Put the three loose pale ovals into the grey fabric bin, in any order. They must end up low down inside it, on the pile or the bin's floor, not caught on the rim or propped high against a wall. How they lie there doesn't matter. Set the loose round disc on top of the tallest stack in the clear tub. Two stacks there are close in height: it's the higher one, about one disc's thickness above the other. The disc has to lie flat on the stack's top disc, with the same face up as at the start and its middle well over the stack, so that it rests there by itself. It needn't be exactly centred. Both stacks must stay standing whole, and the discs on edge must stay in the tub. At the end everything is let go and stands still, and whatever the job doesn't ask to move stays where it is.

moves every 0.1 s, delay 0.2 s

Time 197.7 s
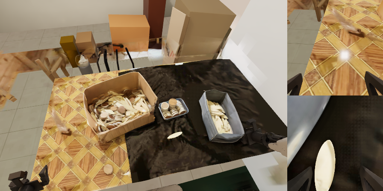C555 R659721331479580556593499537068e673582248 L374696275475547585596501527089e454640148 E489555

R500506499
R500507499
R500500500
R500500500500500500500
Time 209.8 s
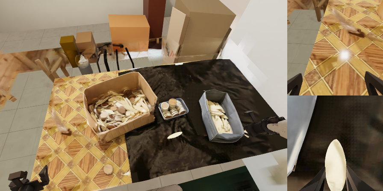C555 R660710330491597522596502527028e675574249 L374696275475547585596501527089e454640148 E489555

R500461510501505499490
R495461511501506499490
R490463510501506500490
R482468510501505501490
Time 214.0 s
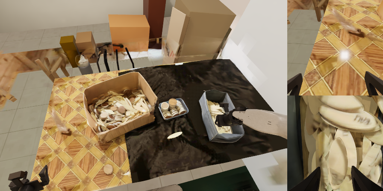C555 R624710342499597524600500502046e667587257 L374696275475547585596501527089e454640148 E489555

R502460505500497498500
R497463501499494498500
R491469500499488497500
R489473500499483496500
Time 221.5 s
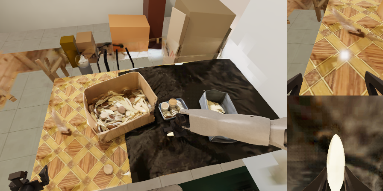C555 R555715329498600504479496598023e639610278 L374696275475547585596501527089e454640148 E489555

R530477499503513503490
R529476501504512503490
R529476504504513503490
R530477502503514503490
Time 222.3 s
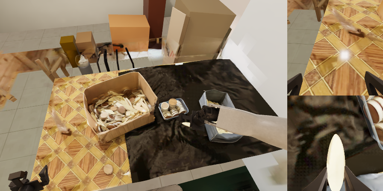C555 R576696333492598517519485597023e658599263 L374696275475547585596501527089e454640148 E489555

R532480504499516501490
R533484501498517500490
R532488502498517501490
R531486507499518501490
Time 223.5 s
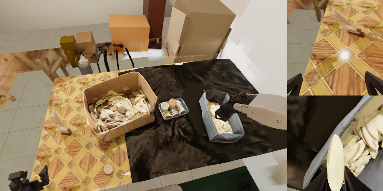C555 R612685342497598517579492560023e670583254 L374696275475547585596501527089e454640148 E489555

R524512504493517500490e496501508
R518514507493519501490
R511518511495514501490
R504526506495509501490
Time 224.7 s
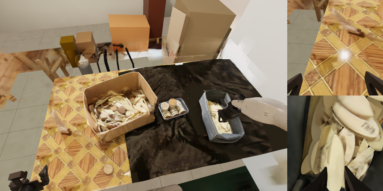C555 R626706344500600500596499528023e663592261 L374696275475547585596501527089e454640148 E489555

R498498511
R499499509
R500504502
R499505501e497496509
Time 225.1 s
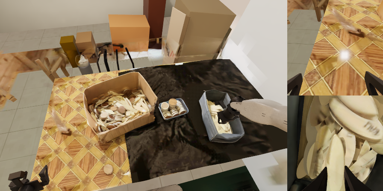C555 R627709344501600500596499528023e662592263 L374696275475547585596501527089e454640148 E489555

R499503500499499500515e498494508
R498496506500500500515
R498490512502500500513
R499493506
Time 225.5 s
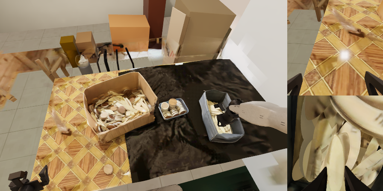C555 R627713342501600498596500528029e662592265 L374696275475547585596501527089e454640148 E489555

R499497501
hold
hold
hold
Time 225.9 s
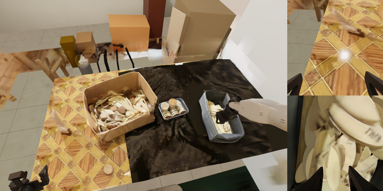C555 R626711345501600500596499528036e662590265 L374696275475547585596501527089e454640148 E489555

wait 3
R500477500
R500455500
R499441501
R501438505502499500500
R488456496501496500534
R476468490500494500534e506475503
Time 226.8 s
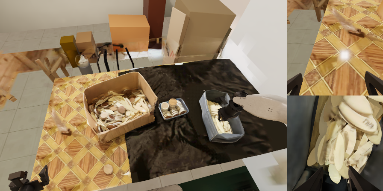C555 R624696344500600500596500529036e666584263 L374696275475547585596501527089e454640148 E489555

R464471492501494501520
R461480492501494501500
R462488493501495501500
R467497490500496500500
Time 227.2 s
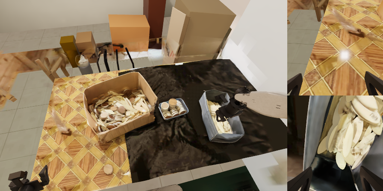C555 R616686339501600499594499535069e669576263 L374696275475547585596501527089e454640148 E489555

R463502486500495501500
R461504484499495501500e492503513
R463505483499495501500e491503514
R462501489500496501500
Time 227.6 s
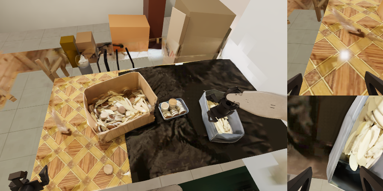C555 R603684336501600501591499541069e667578266 L374696275475547585596501527089e454640148 E489555

R459496496502496502500
R461500492501496501500
R463504487500496501500
R463506485499496501500
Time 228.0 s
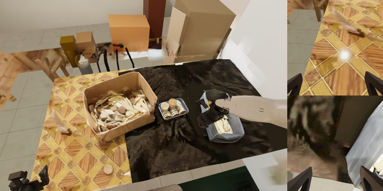C555 R589686331501600501589499546069e663581271 L374696275475547585596501527089e454640148 E489555

R463507484499496501500
R463507484499495501500
R463506484499495500500
R463506485500496500500
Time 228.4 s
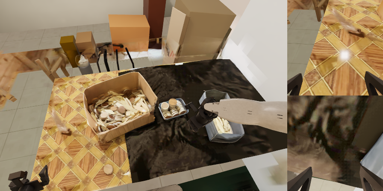C555 R575688326501600501586499551069e658586276 L374696275475547585596501527089e454640148 E489555

R462506485500496501500
R462507483499496501500
R464507483499496501500
R463506484499495501500e477510517
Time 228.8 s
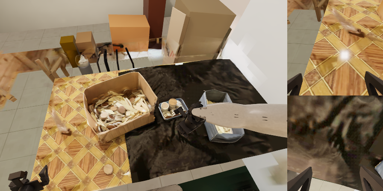C555 R562691321501600502583498556069e651591281 L374696275475547585596501527089e454640148 E489555

R463506484499495500500e476509518
R463504487500496500500
R460501493501496501500
R462503490500496501500
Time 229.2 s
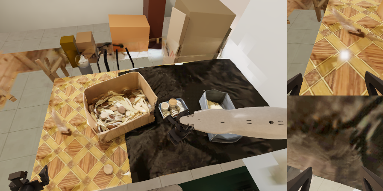C555 R548695313501600499579499561069e643597286 L374696275475547585596501527089e454640148 E489555

R464505487500496501500
R464506485499496501500
R465507484499496500500e470509514
R464507484499496500500e468508515
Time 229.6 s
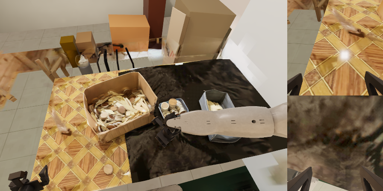C555 R534695311500600501576499565069e633602291 L374696275475547585596501527089e454640148 E489555

R463505486500495500500
R461502493501496501500
R463502491501496501500
R464504488500496500500
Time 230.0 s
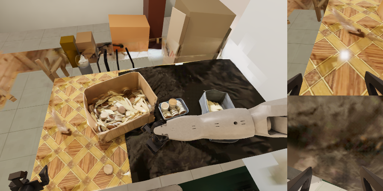C555 R520699304500600500572500570069e621606296 L374696275475547585596501527089e454640148 E489555

R463504488500496500500
R461502492501496500500
R462502490501495501500
R462502489501495501500
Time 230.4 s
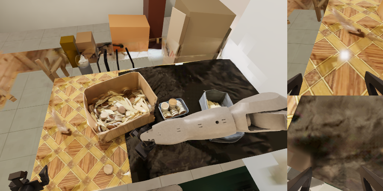C555 R507702298501600500568500573069e607608302 L374696275475547585596501527089e454640148 E489555

R463503489500496500500
R464505486499496500500
R463505485500495500500
R464505486500496500500
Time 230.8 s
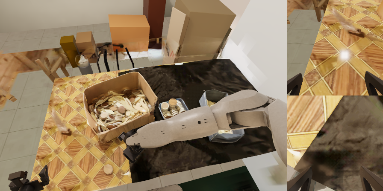C555 R493704295500600500563500577069e593609305 L374696275475547585596501527089e454640148 E489555

R464505486500496500500
R465506483500496500500
R466507483499496500500
R465507483499496500500
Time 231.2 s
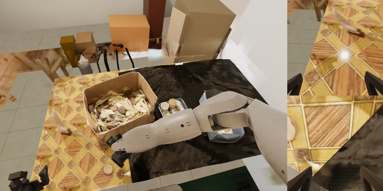C555 R479705291500600501559499580069e578611305 L374696275475547585596501527089e454640148 E489555

R465507485500497500500
R468506485500497500500
R478504488e481512486
R484506491499497500500e488514485
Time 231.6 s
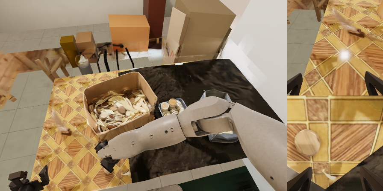C555 R466709286500600501556499583069e566615302 L374696275475547585596501527089e454640148 E489555

R488511492
R491512495500498499500
R491508494
R490504495e493508490
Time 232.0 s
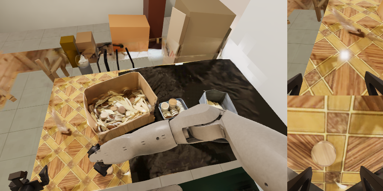C555 R459712283500600501553499585069e559619297 L374696275475547585596501527089e454640148 E489555

R492504495499498500500e495508489
R495506494
R496506495
R494504496500499500500
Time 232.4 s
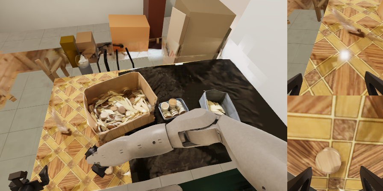C555 R456714282500600501551499586069e556621294 L374696275475547585596501527089e454640148 E489555

R495503497
R498502497
hold
hold
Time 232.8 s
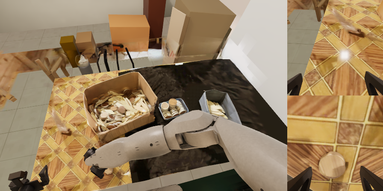C555 R454715281500600501550499587069e554622293 L374696275475547585596501527089e454640148 E489555

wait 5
R501500498
R503501495
R503501495
R503501494500499500500
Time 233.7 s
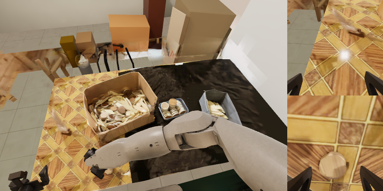C555 R454716280500600501550499587069e554622292 L374696275475547585596501527089e454640148 E489555

R503501495
R503501496e505505495
R503502496e505506494
R504504494
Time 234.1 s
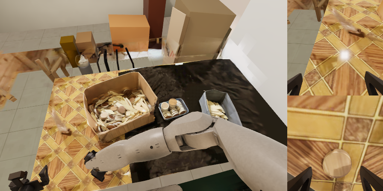C555 R455717278500600501548499588069e554623292 L374696275475547585596501527089e454640148 E489555

R503503497
R502504498
R502505499
R502504499
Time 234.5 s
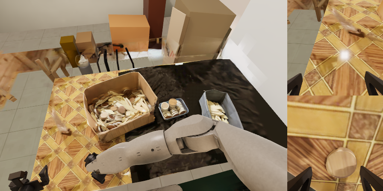C555 R455718276500600501548499588069e555625290 L374696275475547585596501527089e454640148 E489555

R502505500
R500506500e502507492
R501505501e502507491
R502505497
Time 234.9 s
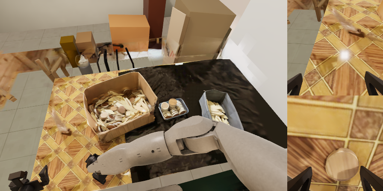C555 R456721276500600501548499588069e555626289 L374696275475547585596501527089e454640148 E489555

R501505499
R501505502
R501505504
R500500500500500500500
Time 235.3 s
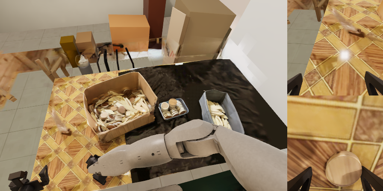C555 R456723275500600500548500588069e556628287 L374696275475547585596501527089e454640148 E489555

hold
R501500501
hold
R501497501
R500494500
R500495500500500500460
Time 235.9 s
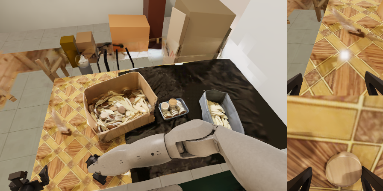C555 R456723275500600499548500588069e555628287 L374696275475547585596501527089e454640148 E489555

R499496500499500500460
R500497501500500500460
R500497501500500500460
R499498501500500500460
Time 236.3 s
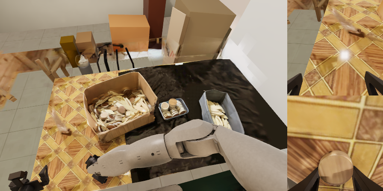C555 R456722274500600500548500588045e555628287 L374696275475547585596501527089e454640148 E489555

R499497502500500500460
R506489506
R513481510500499500490
R521478519500499502490
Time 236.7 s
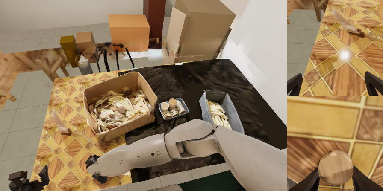C555 R456722274500600499548501588045e557628287 L374696275475547585596501527089e454640148 E489555

R526480528502499504490
R530484530502500504490
R531485527502500503490
R529485525502500503490
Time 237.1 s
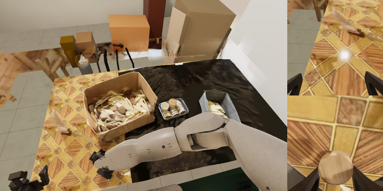C555 R463714279497600499546502589045e566624293 L374696275475547585596501527089e454640148 E489555

R527484526502500504490
R528485527502500504490
R529485527502500503490
R529485527503499503490
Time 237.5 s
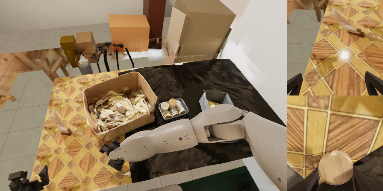C555 R474709287492600501544503590045e580619298 L374696275475547585596501527089e454640148 E489555

R529485526503499503490e537489502
R529485526503500503490e537490499
R531487524502500502490
R532489520502499501490
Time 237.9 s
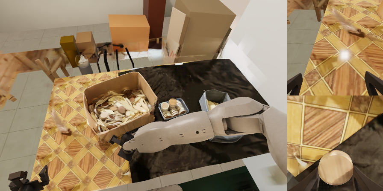C555 R484703298486599505543501590045e594614301 L374696275475547585596501527089e454640148 E489555

R530486522
R529484527503500500490e530487498
R528483528503500500490e529487497
R529486524502500499490
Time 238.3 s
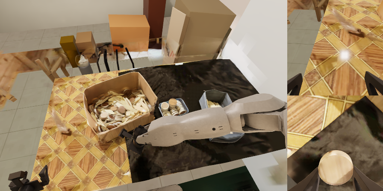C555 R496699305485599506542501591045e606609301 L374696275475547585596501527089e454640148 E489555

R531488519
R529487523502499499490
R529484527503499499490
R529485529503499499490
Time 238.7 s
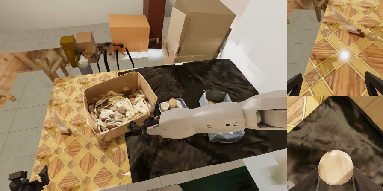C555 R507694313485599508541499591045e616603301 L374696275475547585596501527089e454640148 E489555

R528486528e522484497
R528489528502500498490e520486496
R528490528
R528493527501499498490
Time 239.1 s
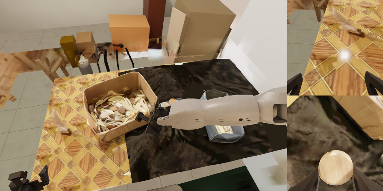C555 R517689324486598511540496592045e624596301 L374696275475547585596501527089e454640148 E489555

R527491533503499499490
R526491536503500499490
R525492535503500499490
R524494534e509493496
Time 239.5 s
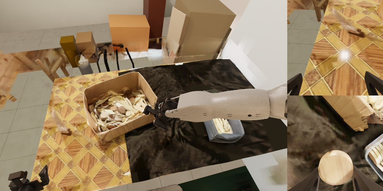C555 R527687333487599511538494592045e630590301 L374696275475547585596501527089e454640148 E489555

R523495534502500499490e508497495
R524498533
R525502529500500498490
R523499532
